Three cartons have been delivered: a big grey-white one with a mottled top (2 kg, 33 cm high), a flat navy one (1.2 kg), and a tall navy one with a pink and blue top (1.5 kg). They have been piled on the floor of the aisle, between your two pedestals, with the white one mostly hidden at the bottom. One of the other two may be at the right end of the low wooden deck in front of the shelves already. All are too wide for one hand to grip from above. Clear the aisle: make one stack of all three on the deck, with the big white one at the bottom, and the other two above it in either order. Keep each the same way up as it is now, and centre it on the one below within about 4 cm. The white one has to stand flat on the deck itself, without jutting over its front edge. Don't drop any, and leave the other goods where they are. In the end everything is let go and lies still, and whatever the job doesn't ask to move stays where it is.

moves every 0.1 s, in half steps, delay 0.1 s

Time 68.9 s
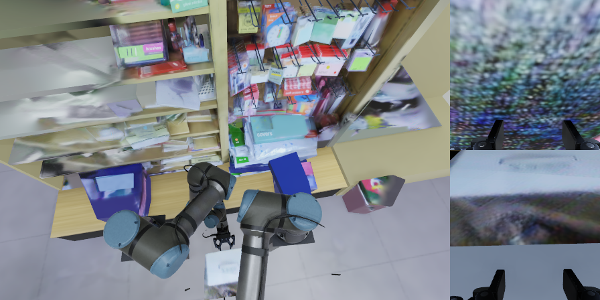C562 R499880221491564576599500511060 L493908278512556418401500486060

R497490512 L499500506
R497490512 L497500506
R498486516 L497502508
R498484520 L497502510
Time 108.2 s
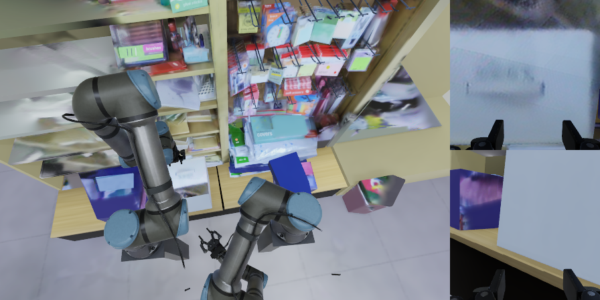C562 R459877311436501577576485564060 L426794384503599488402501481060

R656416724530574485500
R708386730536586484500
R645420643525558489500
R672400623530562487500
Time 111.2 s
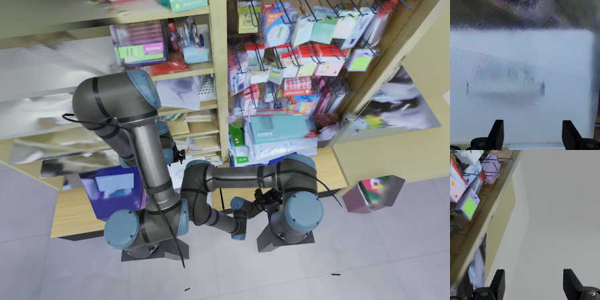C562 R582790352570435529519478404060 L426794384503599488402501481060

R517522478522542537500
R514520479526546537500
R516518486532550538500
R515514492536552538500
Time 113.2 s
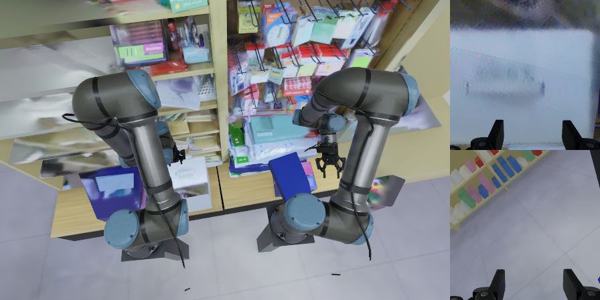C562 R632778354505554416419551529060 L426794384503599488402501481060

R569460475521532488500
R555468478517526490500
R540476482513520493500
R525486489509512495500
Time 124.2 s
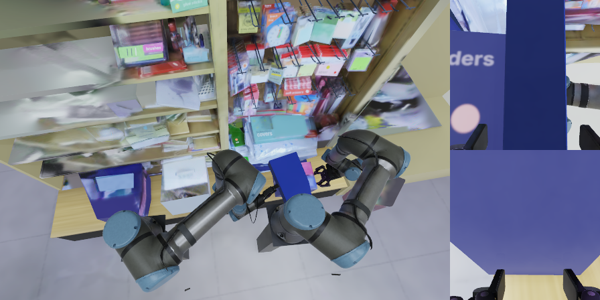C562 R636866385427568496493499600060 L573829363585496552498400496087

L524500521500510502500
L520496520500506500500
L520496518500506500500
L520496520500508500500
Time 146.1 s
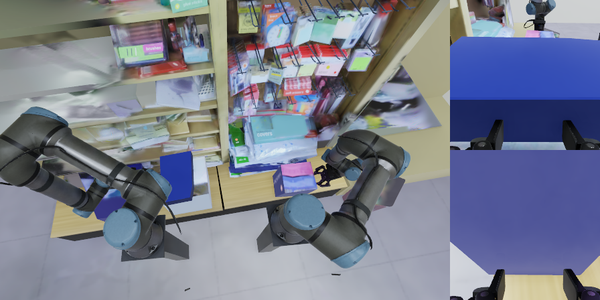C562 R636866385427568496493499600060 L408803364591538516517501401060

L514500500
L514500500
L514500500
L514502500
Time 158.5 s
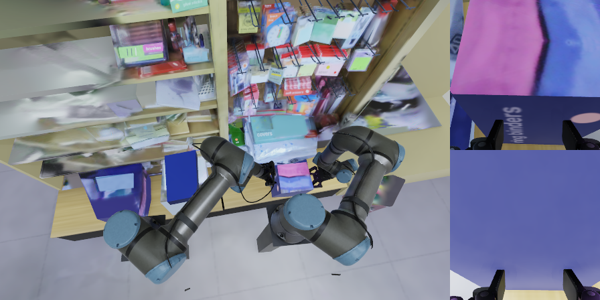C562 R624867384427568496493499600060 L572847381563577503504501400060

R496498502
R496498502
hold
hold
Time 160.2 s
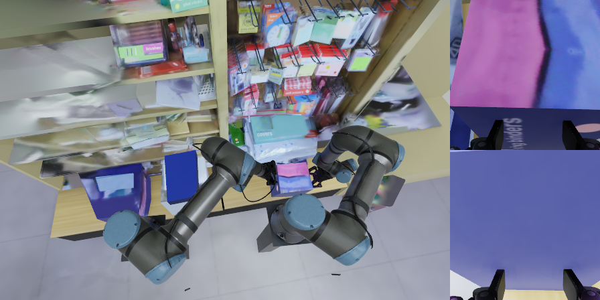C562 R623867384427568496493499600060 L574846381563577502503501400060

R504500500 L512494497
R504500500500500502500 L515490496
R504502498 L517488496
R502502498 L514488498500500498500
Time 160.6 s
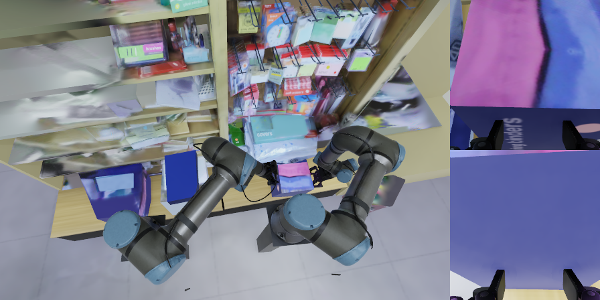C562 R624866384427568496493499600060 L576845381563577502503501400060

R502504496498500502500 L514490498
R502504496 L514490498
R502504496500500504500 L516490498
R500504496 L514490498
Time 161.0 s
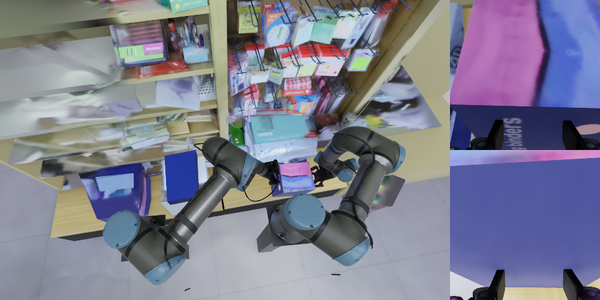C562 R625866384426567496493499600060 L578844381564577503503501400060

R502504496 L516490498500500498500
R503506494498500504500 L520486498
R505506494 L526484499500502496500
R505506494 L527484497
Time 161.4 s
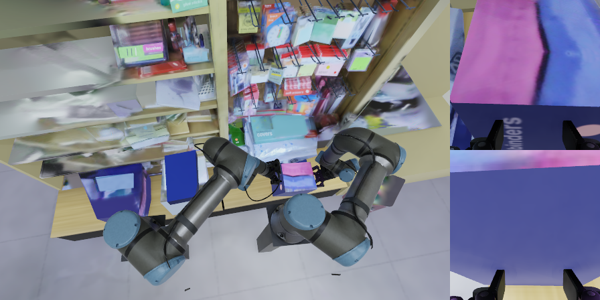C562 R627867385425566496493499600060 L580842381565576503503501400060

R505506494500500504500 L527484497
R500500500500500500500 L500500500
R500500500 L500500500500500500500
R482496496 L476516497
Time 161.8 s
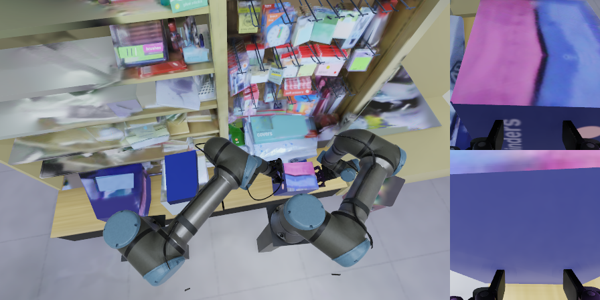C562 R628867385425566496493498600060 L582840382565576503503501400060

R488498497 L486510498
R490498497 L490508495
R494500497
R496500498
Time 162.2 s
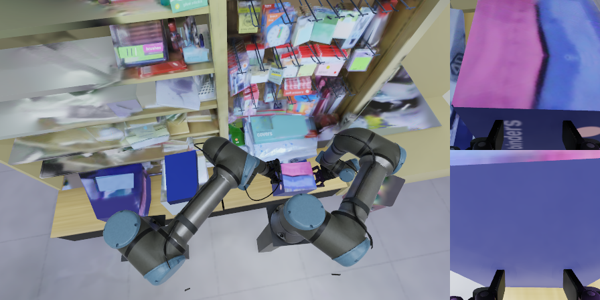C562 R627866385425566496493498600060 L579842382564576503503501400060

R496502500
R496502500
R496502498
R496502498
R496502498
R496502498 L502500498
R496502498 L502500498
R498502496498500504500 L506498499
R498502496 L508496497
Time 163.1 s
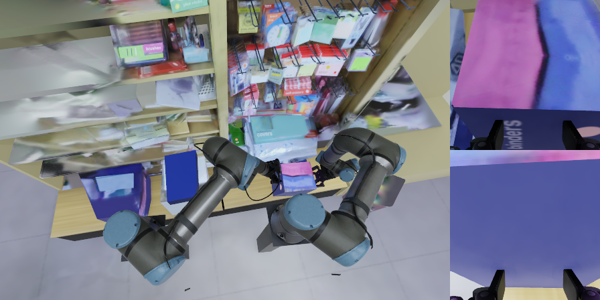C562 R627866385425566496493499600060 L579842382565576503503501400060

R500504496 L510494497
R498504496 L510494497
R500504496 L512492497
R500504496 L512492497
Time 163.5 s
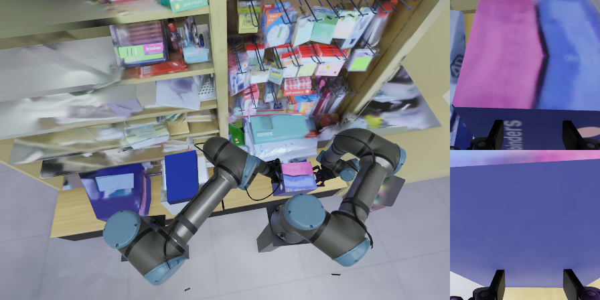C562 R627866385424565496493499600060 L580841382564576503504500400060

R500504496 L514492498
R502504496500500504500 L516490498500500498500
R502504496 L518490498
R502504496 L518490498
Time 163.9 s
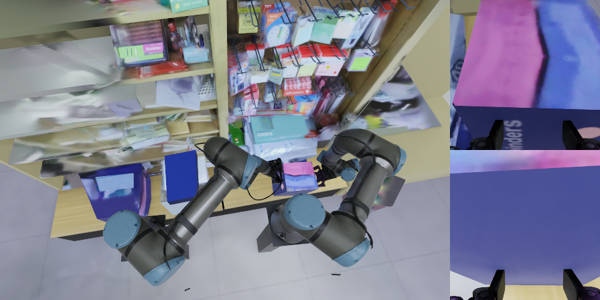C562 R628867385424565496493499600060 L582840382565576503504500400060

R502504496 L516492498
R500500500 L500500500
R500500500
R494500497 L486510498
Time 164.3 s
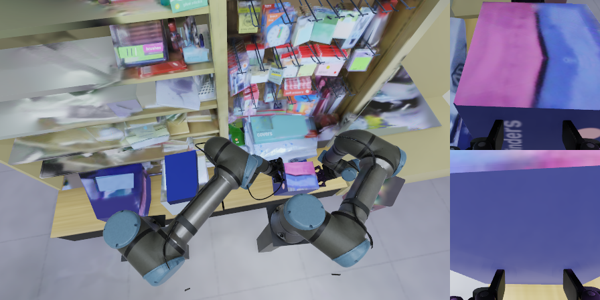C562 R629867385424564496493499600060 L583839382565576503504500400060

L494506499
L496506500
L498504498
L498504498
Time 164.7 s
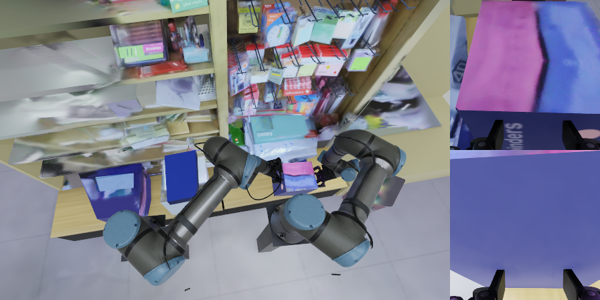C562 R628867385423564496493499600060 L582839382565576503504501400060

L498504498
L498504498
L498504496
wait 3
L498502498
L498504498
L496506496
L494508495
L494508497
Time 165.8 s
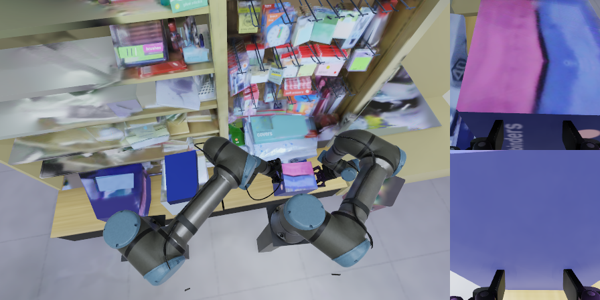C562 R629867385423564496493499600060 L581840382565576503504501400060

L492510497
L494508497
L494508497
L494506497
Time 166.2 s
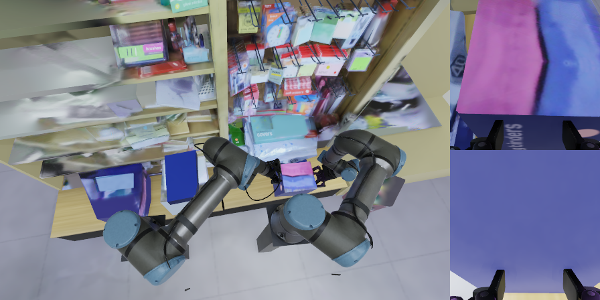C562 R629867385423564496494499600060 L580842382565576503504501400060

R500500500 L494508497
R502502500 L492508497
R502502500 L490510497
R506508501 L488508499
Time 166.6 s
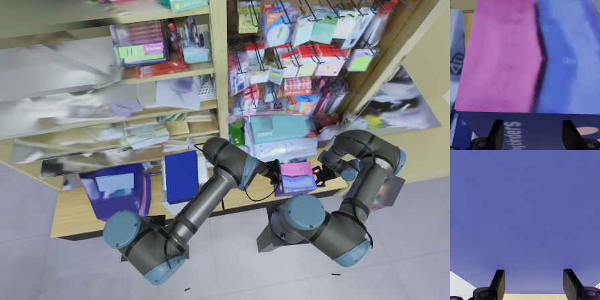C562 R629867385423564496493499600060 L579843382565576503503501400060

R510510503 L484512496
R510520503500498502500 L480512496
R508524501 L478514496
R502530500500500504500 L480512498
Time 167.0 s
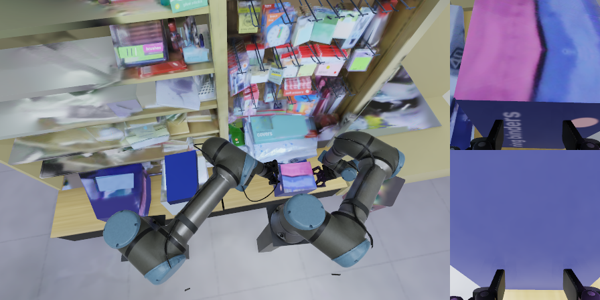C562 R630869385423563495493499600060 L577844381565576503503501400060

R500532500 L482512498
R498528502500500504500 L484510498
R498528500500500504500 L484510496
R498528500 L484510496
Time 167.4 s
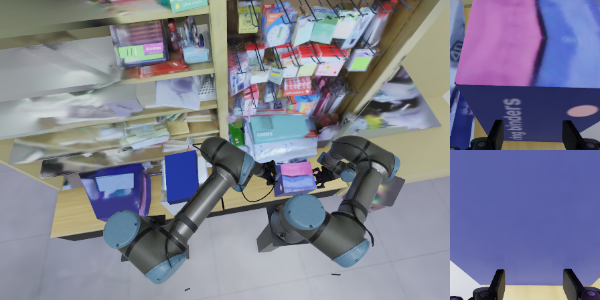C562 R630875385422562495493499600060 L574846381565576503503501400060

R498526500500502504500 L486510496
R500524500 L486510498
R500522502500500504500 L488510499
R500516500 L490506499
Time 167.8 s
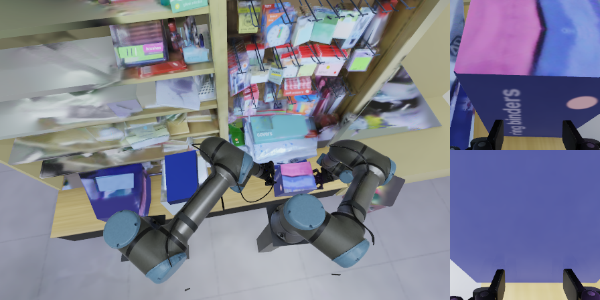C562 R629879385420560495494499600060 L572847381565576503503501400060

R498512502 L492506497
R496510500500500502500 L492504497
R496510502 L494504499
R496506502 L494504497
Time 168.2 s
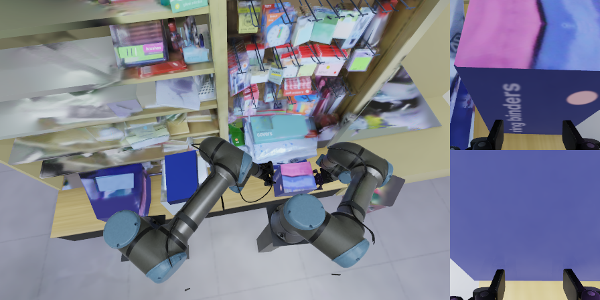C562 R629882385419559495493500600060 L571848381565576503503501400060

R494502501 L496504498
R494502501
R494500499
R496498502
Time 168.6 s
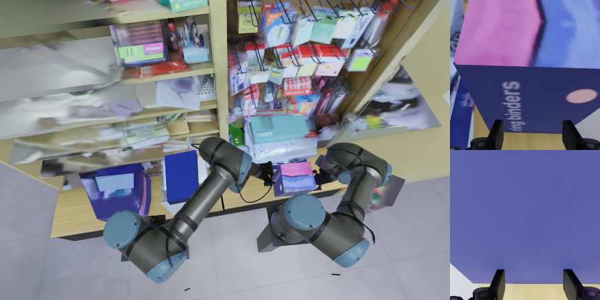C562 R627883385419558495493500600060 L571848381565576503503501400060

R494498501
R494498503
R492498503
R492496503
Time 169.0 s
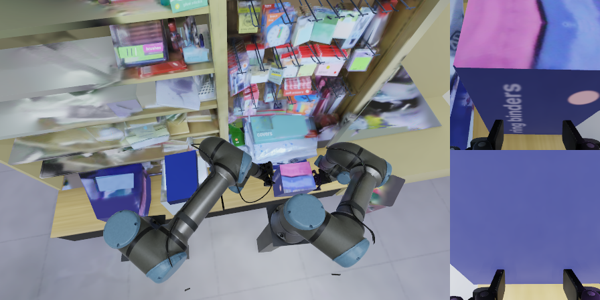C562 R626883384419558495493500600060 L570848381565576503504501400060

R494496503
R496496504
R494498503
R492498503
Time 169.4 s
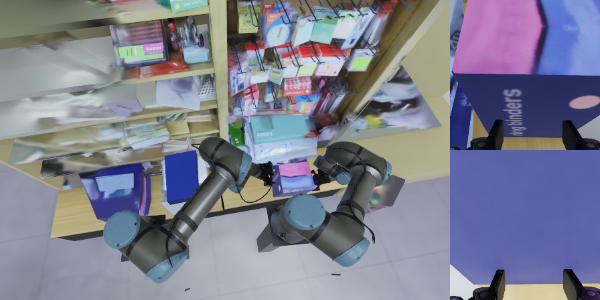C562 R625883384419558495493500600060 L570848381565576503504500400060

R494498503
R496496504
R496496504
R496496504
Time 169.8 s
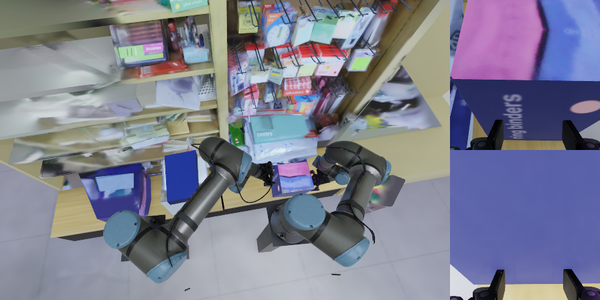C562 R623883384419558495493500600060 L570848381565576503504500400060

R496498504
R496498504
R496498504
R496498504
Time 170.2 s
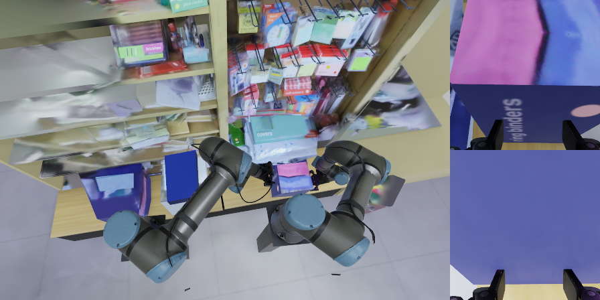C562 R622883384419558495493500600060 L570848381565576503504500400060

R498498504
R496496504
R496496504
R496496504
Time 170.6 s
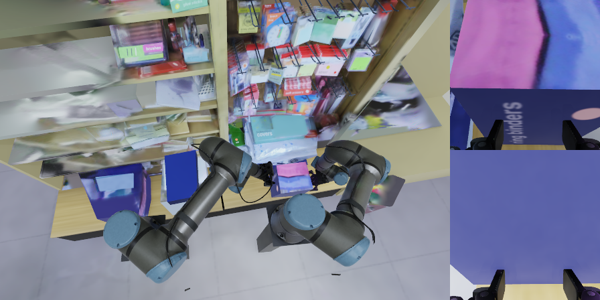C562 R621883384419558495493500600060 L570848381565576503504501400060

R498498504
R498498504
R498498504
R498498504
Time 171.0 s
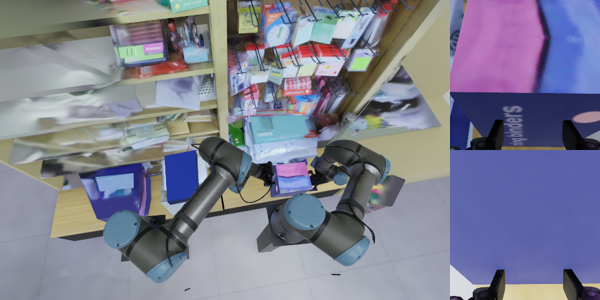C562 R620883384419558495493500600060 L570848381565576503504501400060

R500498504
R502498504
R502496504
R502498504
R502498502
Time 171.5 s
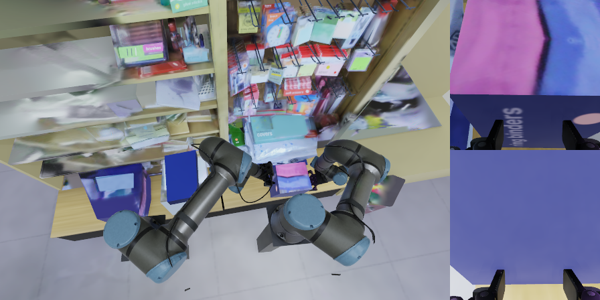C562 R620883384419558495493500600060 L570848381565576503504501400060

hold
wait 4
L502498500
L504498498500498502500
R502500500500498500500 L504498498
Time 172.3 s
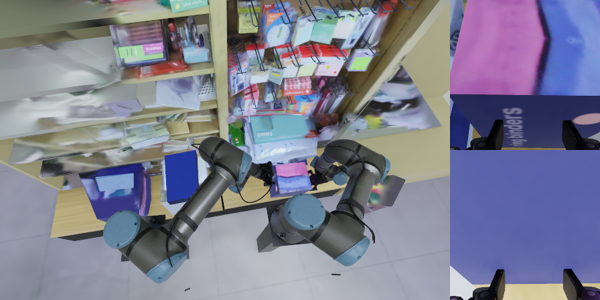C562 R620882384419558495493500600060 L570848381565576503504500400060

L506496497500496500500
R502498502500496500500 L508492499
L510492499
L508496499
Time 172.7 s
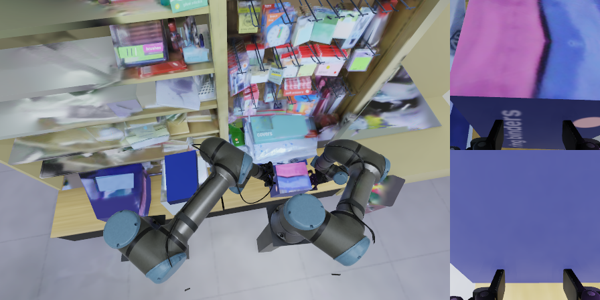C562 R620882384419558494492500600060 L571848380565576504506500400060

L508496501
L510494503
L510494503
R502500500500500502500 L510492503
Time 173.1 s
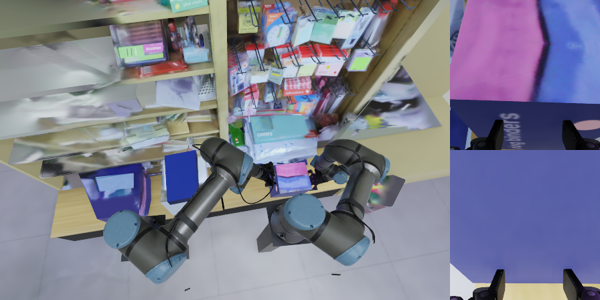C562 R620882385419558493492500600060 L572848380565576504506500400060

L510490503
R502502498500500504500 L512488501
R499504494 L514486504
R500502498 L514486504
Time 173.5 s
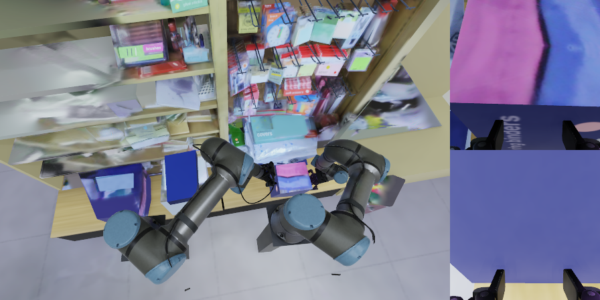C562 R621882385418558493491500600060 L573847380564576504506500400060

R500502498500500504500 L514488504500500496500
L514488504
L514488504
R500500498 L510490501
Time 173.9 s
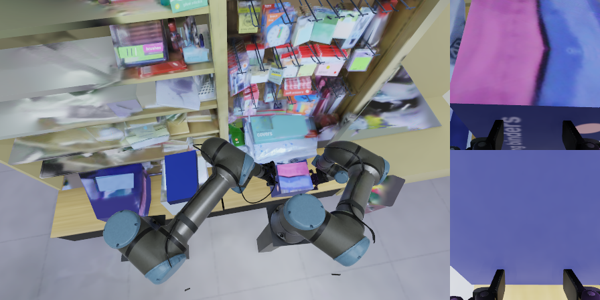C562 R621882385418556493491499600060 L574846380566575504506500400060

R500500498500500504500 L512488501
R502500498 L514486502
L514488504
R502500500500500504500 L514488504
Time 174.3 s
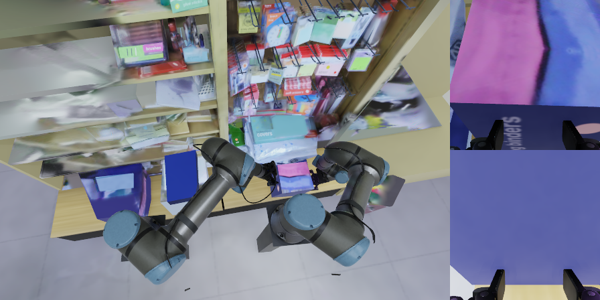C562 R621882385417555493491499600060 L575845380565576504506500400060

L514488504
R502500500 L514486502500500496500
R502500500500500504500 L516486502
L516486502
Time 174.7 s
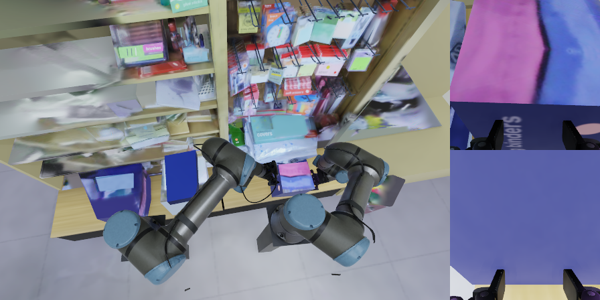C562 R622882385416554493491500600060 L576844381566575504506500400060

R502502500 L512490501
R502500500 L512490501
R504500500500500504500 L514488502
L514488502
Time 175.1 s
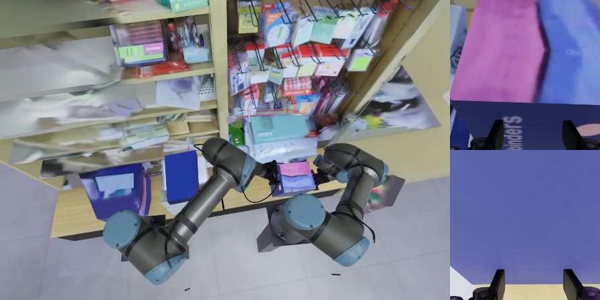C562 R622882385415553493491500600060 L577843381566575504506500400060

R504500500 L514488502
R504498498 L514488502500502496500
R504498500500500502500 L514488502
R504496500 L514488502
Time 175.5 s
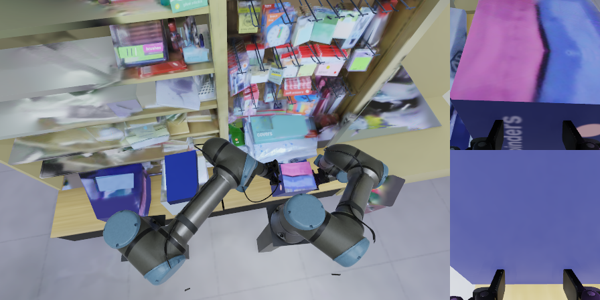C562 R623882385415551493492500600060 L579842381567574504506500400060

R504496500500500504500 L510492503
R504496500 L512490501
R506494501500500504500 L516488502
R506494501 L518486502
